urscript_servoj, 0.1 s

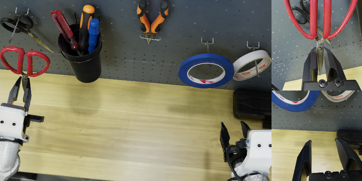R joints -7 -26 -4 -16 24 26 6, 311 -192 189, 91 16 -38, 17 -99 -1, 40. L joints -14 54 -25 14 -31 -28 23, 341 271 245, 100 5 0, 4 -94 -34, 12. Camera 119 2 826, 37 4 -93, 12 -99 0
servoj([-0.1173, -0.4584, -0.0776, -0.2780, 0.4273, 0.4597, 0.0992]) # right
rq_move(133) # right
servoj([-0.2473, 0.9438, -0.4296, 0.2428, -0.5460, -0.4916, 0.3986]) # left
rq_move(219) # left

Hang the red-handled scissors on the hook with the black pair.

servoj([-0.2534, 0.9554, -0.4120, 0.2973, -0.5390, -0.5425, 0.3640]) # left
rq_move(255) # left
